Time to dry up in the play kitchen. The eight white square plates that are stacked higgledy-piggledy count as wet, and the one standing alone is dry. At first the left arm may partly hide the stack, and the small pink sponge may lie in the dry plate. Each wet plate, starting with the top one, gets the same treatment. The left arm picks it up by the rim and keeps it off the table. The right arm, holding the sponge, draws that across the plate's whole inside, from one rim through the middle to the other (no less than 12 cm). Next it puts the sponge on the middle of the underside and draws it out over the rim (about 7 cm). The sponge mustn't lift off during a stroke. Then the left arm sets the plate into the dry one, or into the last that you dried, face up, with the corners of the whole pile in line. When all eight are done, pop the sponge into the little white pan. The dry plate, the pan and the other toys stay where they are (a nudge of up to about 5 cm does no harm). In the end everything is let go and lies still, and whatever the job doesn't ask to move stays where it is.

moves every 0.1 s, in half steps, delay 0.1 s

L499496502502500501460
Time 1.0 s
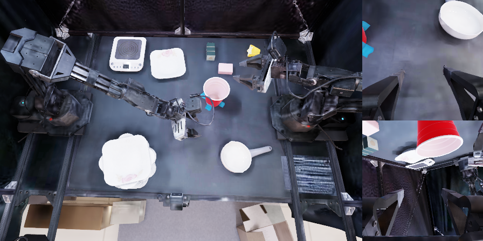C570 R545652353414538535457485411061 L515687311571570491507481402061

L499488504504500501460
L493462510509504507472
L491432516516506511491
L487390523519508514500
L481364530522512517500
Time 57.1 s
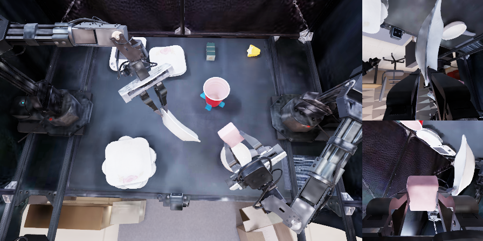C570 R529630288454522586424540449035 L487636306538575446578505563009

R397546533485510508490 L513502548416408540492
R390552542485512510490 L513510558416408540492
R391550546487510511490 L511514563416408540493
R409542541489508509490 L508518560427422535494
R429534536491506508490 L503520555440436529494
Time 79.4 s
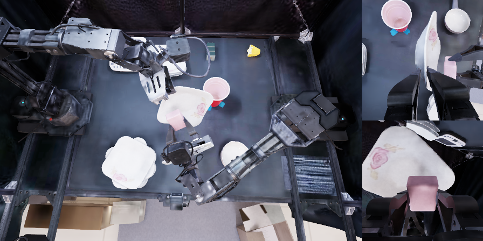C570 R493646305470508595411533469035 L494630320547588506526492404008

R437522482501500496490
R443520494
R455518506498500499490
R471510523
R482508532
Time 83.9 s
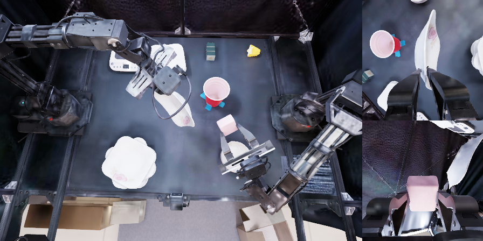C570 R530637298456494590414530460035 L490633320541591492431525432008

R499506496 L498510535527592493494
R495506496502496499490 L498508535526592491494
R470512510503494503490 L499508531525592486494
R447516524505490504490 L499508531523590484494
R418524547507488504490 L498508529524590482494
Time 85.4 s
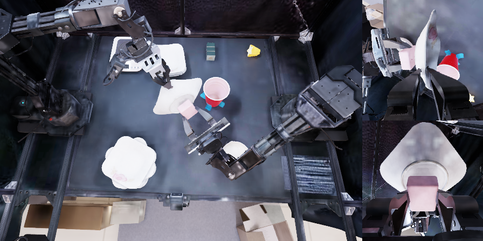C570 R502646314441487580421531447035 L489632324537586466469546583008

R501504502 L502510523497494503494
R499504502 L501512519499496504494
L501510511
L501508502
L501506502
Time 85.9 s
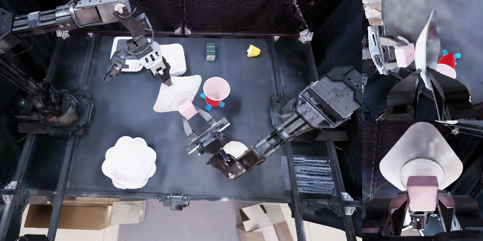C570 R502646314441487580421531447035 L489633327537586466467546582008

L501504502
hold
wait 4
R500502500501500504490
R498506499504500507490
R495512505507498519490
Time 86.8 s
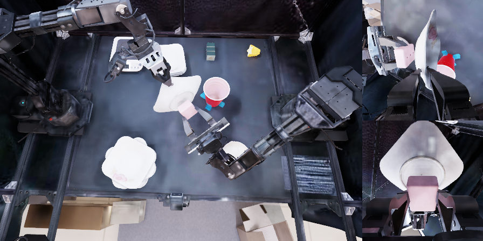C570 R502647314441486580421531447035 L489633327536587466467546582008

R488516511511496528490
R482514528510496524490
R476512539508498515490
R476506539505500505490
R479502536
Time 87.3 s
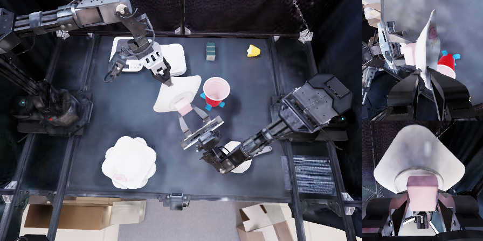C570 R498650319443474578418522447035 L489633328536587466467546582008

R490498522
R496498515 L501500496
R510496515 L500500494
R521492521 L501498496
R530488527 L501498496
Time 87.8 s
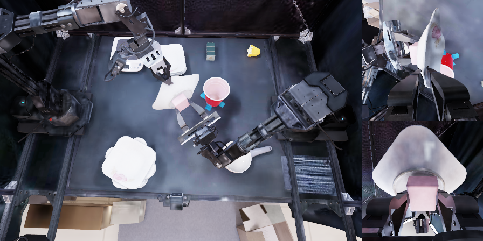C570 R497650323442473577419523447035 L489633328537587467466546582007

R535482531 L500498494
R537480531 L502500494
R538480534 L500498494
R540480534 L500500494
R542480535499504504490 L500502494
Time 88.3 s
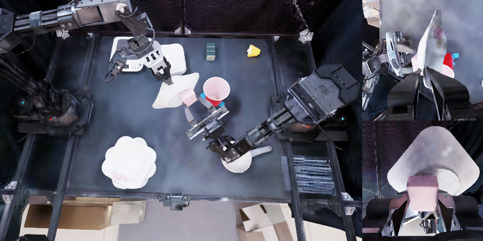C570 R504649327441473576419523446035 L489633329537587467466546582007

R536482541 L500500494
R531486551 L499500496
R527486560 L499498496
R526488570498506501490 L499500496
R523488571498506501490 L499500496
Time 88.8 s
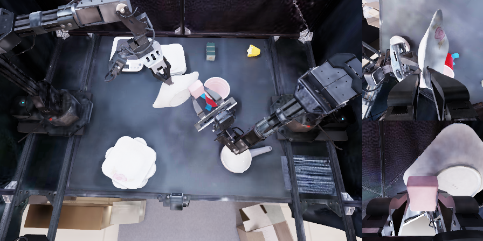C570 R510646333440472575420522444035 L489633329537587467466546582008

R523490571498508501490
R519492551498506501490 L501498496
R514496531 L501500496
R516498502
R518498487
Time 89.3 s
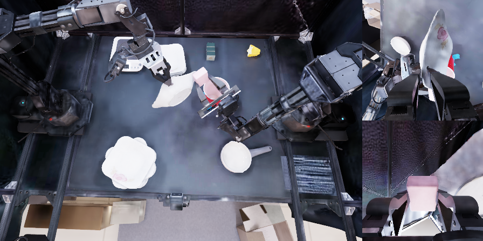C570 R513645343442473577419522446035 L489633328536587466466546582008

R516504465496508499490 L493508509510500503494
R513510446494512498490 L486514519519502507494
R502528428490520493490 L473530544537502515494
R493544417484526489490 L461540564552500521494
R494560403477528485490 L459540586566496523494
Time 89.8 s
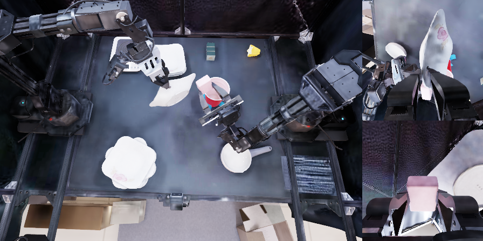C570 R516648335450478584414523454035 L486636328531592476469533589008

R501570394474528482490 L458540602573494521494
R508574390473524480490 L462532620576494518494
R515574390475522478490 L463524631579494514494
R514554415480514482490 L467512638580494510494
R514536437485510487490 L474502642581498507494
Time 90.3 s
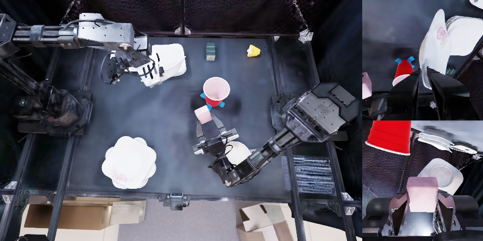C570 R517664315466500594410530467035 L479645347518595525468481593008

R508516465491504495490 L479494640582506505494
R504506480 L484488637582510505494
R500498485 L490488624579520506494
R499496487 L494492615577528507494
R498498487 L496510595570540512494
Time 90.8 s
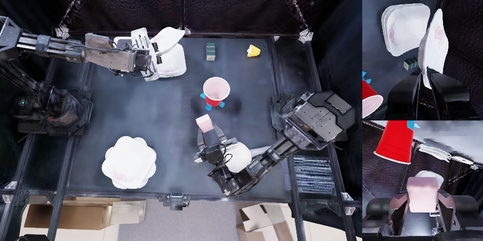C570 R518668310469505595411532469035 L477647370519569570478434572007

R499496487 L495524582566548517494
R499496489 L487552561553556526494
R500498494 L480574542545562533494
L471582521530556534494
L464580509518546532494
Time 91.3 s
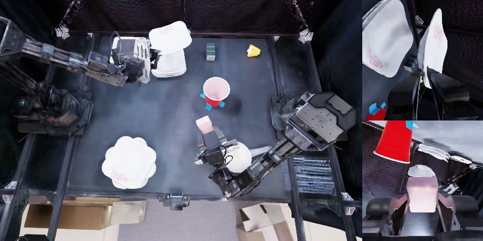C570 R518667309468506595411532468035 L477661379543547577515412546007

L473548507512528522494
L480520511509514511494
L487500517509506505494
L488494521508502502494
L490490522508500500494
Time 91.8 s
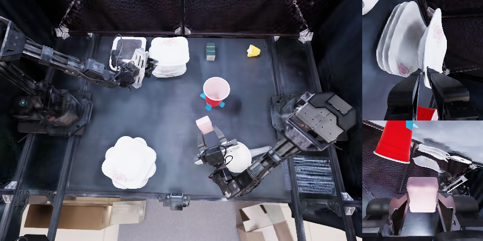C570 R518667309468506595411532468035 L473671377550551570533414539007

L491488523508498500494
L490488522508498500494
L490488522508498500494
L491492518506498502494
L497494512
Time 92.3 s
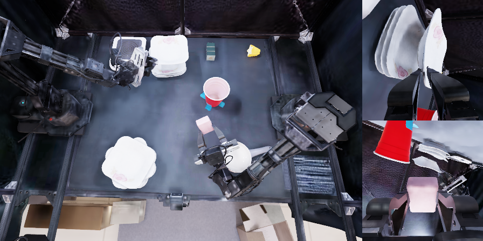C570 R518667309468506595411532468035 L473670379550549571533413537007

L499496504
hold
hold
hold
hold
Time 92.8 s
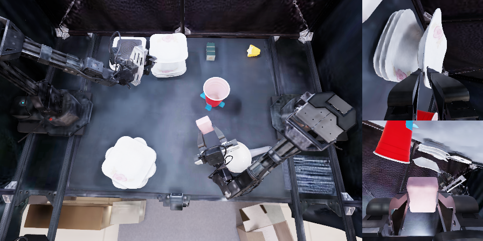C570 R518667309468506595411532468035 L472670380549549572533413536007

L500518500497498503494
L500532500496496507494
L499540502495492509494
L502532501496494507494
L504524499
L505524497
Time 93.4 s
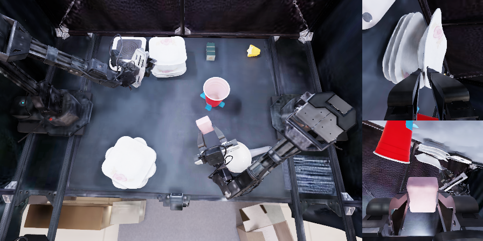C570 R518667309468506595411532468035 L471675380545552573535415539007

L507522498
L505524497499498502494
L503522497
L503520497
L505522495
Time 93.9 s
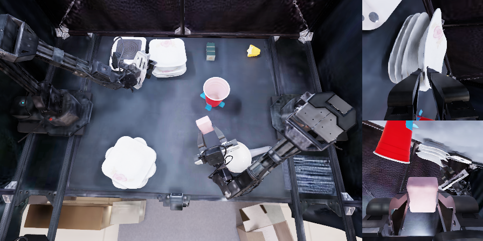C570 R518667309468506595411532468035 L471678381544553573536415540007

L503520497
L504514495498500501514
L502510494498502501513
L502510494498502501510
L502510494
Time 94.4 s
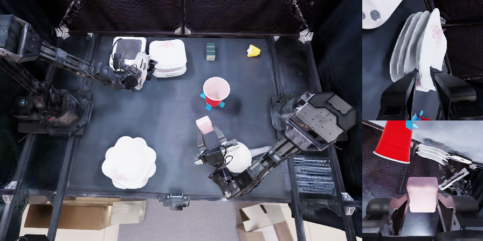C570 R518667309468506595411532468035 L472680381544552573535415539018

L499512496
L499510496
L499508498
L499506498
hold
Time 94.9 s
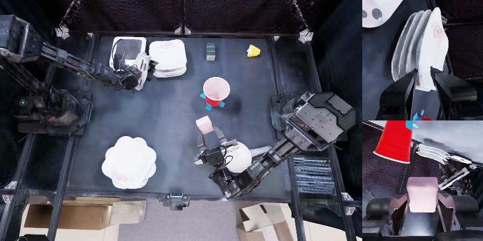C570 R518667309468506595411532468035 L472680380544553572536416540019

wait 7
L499500498
L497498495
L489494487
L484488477
L477480471501496498500
L476476468499494496500
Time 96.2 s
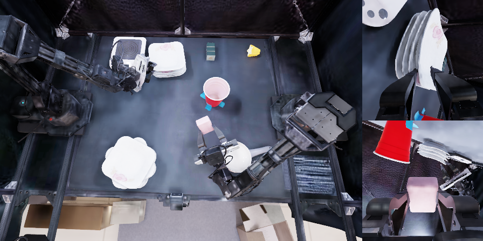C570 R518667309468506595411532468035 L470680378543553573535416541019

L475456487495472482500
L476444504490452468500
L470438516482422453500
L465438519477404443500
L453454503470396446500
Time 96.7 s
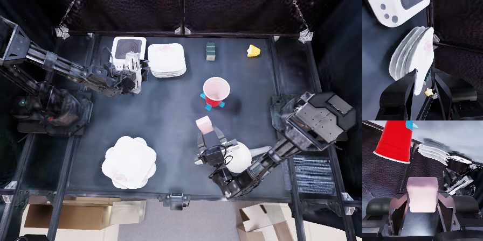C570 R518667309468506595411532468035 L463671377527552581501415553019

L446474485466396451500
L441492460463398460500
L439506443462400466500
L440512425460404474500
L444516413458406480500
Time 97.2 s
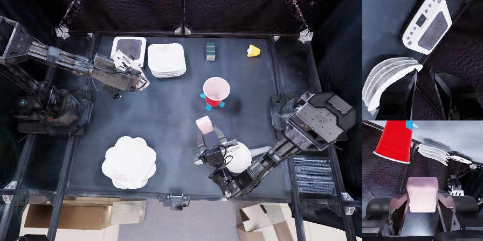C570 R518667309468506595411532468035 L450668370483569570434439544019

L451516403456410485500
L455514396455410489500
L461510389455412496500
L468506387454416499500
L475500385455418506500
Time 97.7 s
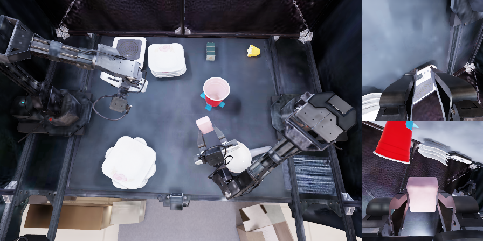C570 R518667309468506595411532468035 L438672348456586523412453505019

L481492384454418508500
L493486388455418510500
L498482391454418514500
L502478399455416518500
L508476405457414521500
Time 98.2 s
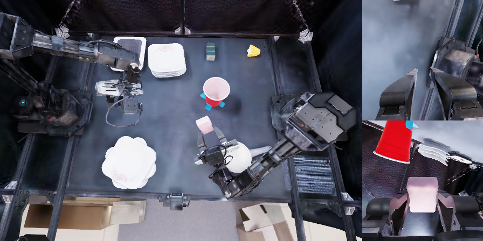C570 R518667309468506595411532468035 L434671323451581466426442468019

L520472416456412525500
L528470425456412525500
L540472441459408528500
L547474453460404532500
L549478473464408531500
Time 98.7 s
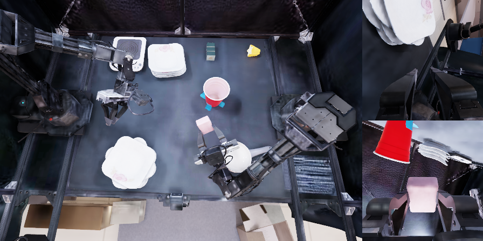C570 R518667309468506595411532468035 L437667306475554420472417452019

L551484488466412530500
L540488497475436522500
L530492502484456514500
L520492504493476504500
L513492504496486499500
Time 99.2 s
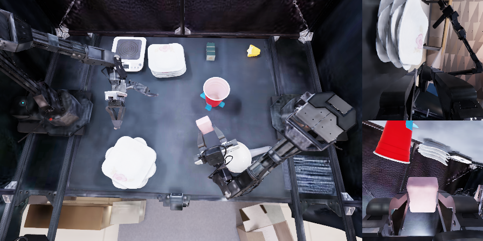C570 R518667309468506595411532468035 L444665303508537408511407464019

L511492505499492498500
L509492505499494498500
L509490505499494498500
L509490505499494496500
L507494504
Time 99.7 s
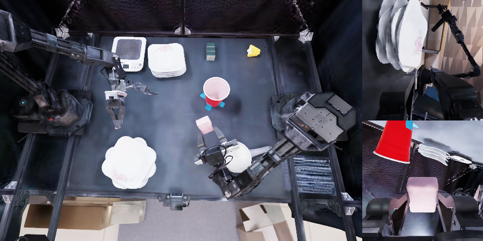C570 R518667309468506595411532468035 L445665304511537408513407465019

L504496501
hold
hold
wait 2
L502530501498502499500
L502560501
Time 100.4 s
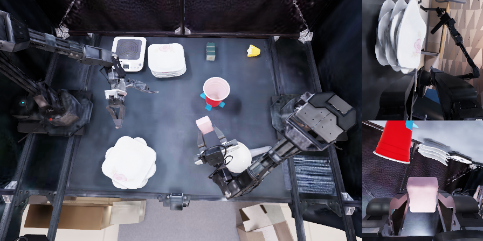C570 R518667309468506595411532468035 L446665304513536408512407465019

L500556500
L498552499499502504500
L499552498
L499540498
L499522483
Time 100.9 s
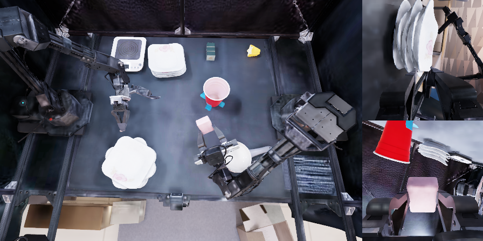C570 R518667309468506595411532468035 L446676304512536407511407465019

L499510468
L498508464
L497506466
L498506472
L497506474
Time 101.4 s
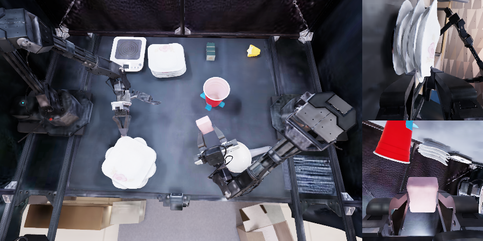C570 R518667309468506595411532468035 L447677300513536408512407465019

L496504476
L495504482
L495506482
L495508480
L495508480
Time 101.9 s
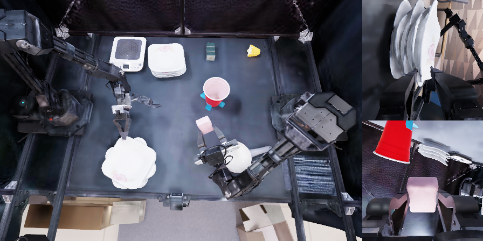C570 R518667309468506595411532468035 L448678297513536408512407465019

L494506484498506501500
L493504488
L495504490
L493502490
L492502491
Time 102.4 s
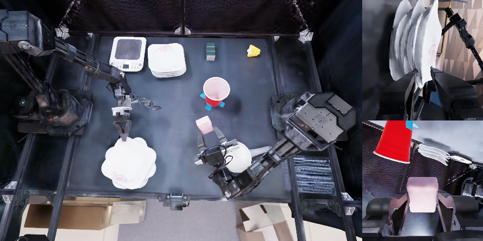C570 R518667309468506595411532468035 L448679296513536408511407465019

L494500492
L496500493
L497502495
hold
hold
hold
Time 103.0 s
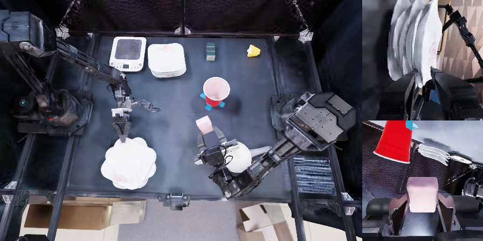C570 R518667309468506595411532468035 L447679295511535407511407466019

hold
L502500501500500500481
L502498501500500500481
L500500500500500500492
L501500502500498500493
L502498501500500500493
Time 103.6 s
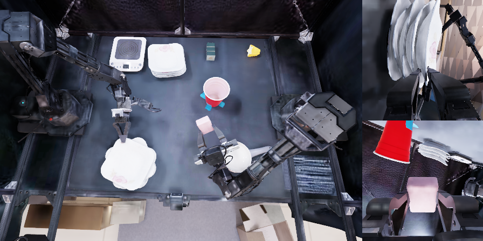C570 R518667309468506595411532468035 L447679295511535407511407466009

L501496502
L502490501
L504472501
L504456501
L508430502
L510414503499498496493
L515388504498498493493
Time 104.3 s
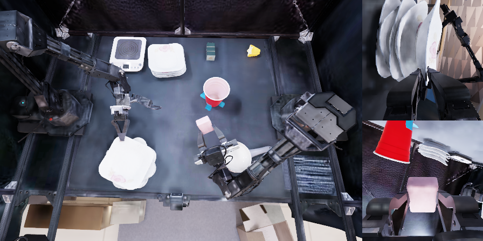C570 R518667309468506595411532468035 L447671295510535407513407466009

L519370505497498495493
L517350505500498494493
L510342503
R497498495 L498362501509502498493
R496494493501500498490 L489384501516504501493
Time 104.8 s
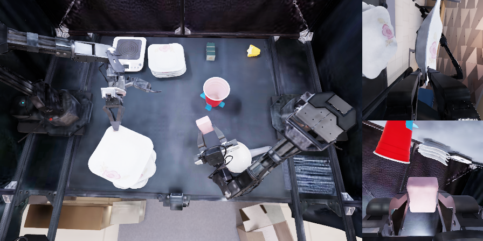C570 R518667309468506595411532468035 L450643295511535407514407467009

R478480469500498494490 L501444511537502509493
R464468450501496490490 L517492519555500512493
R451448426502494486490 L543532537572494510493
R444434411501492482490 L562546551579490506493
R446430418501492482490 L584540563580482498493
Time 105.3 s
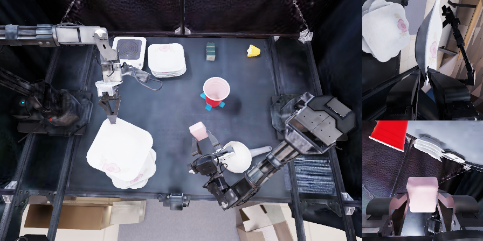C570 R511660299467508594415540466035 L452638299504567426522427435009

R453432432501494484490 L598524572580478488493
R452448478502494486490 L614498574577476476493
R450464515501494490490 L625478571574474467493
R447482556503496490490 L628454561564474458493
R443488582503498490490 L626436553557474452493
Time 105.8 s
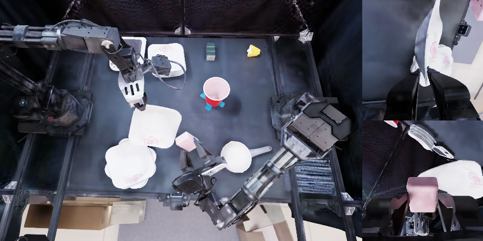C570 R501650290462512592425553462035 L472643313519595477530472409009

R455488577500498494490 L600436537541480460493
R470490562501498496490 L576442526528488466493
R484490535 L545458517515492477493
R493490517 L528470512507496483493
R497490510 L519476507503496488493
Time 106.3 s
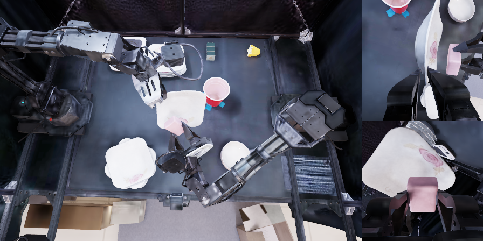C570 R494650302462513591428558462035 L487635318538592502534488407008

R499488510 L515478506501496490493
R500490508 L515480506500496492493
R498492506 L513482506500496492493
R498496506 L511486505502498494493
R498498506 L507492504
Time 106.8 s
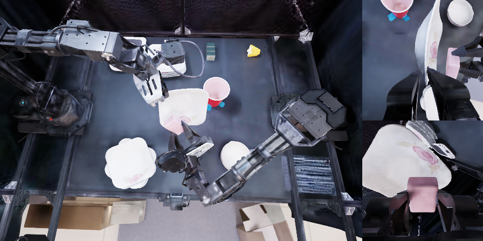C570 R494649303461513591428557461035 L488634319541591503535488407008

L503494503
L501496502
L501498502
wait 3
R498502499
R497504497
R488512490499500498490
R477522487
R467534484500498494490
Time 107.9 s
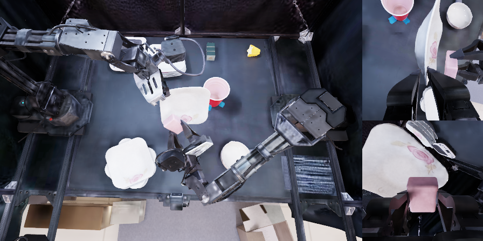C570 R493648303461513591428557461035 L489632319542591504535488407008

R463542483498498493490
R468540497500498494490
R472538511
R481532524
R485528529
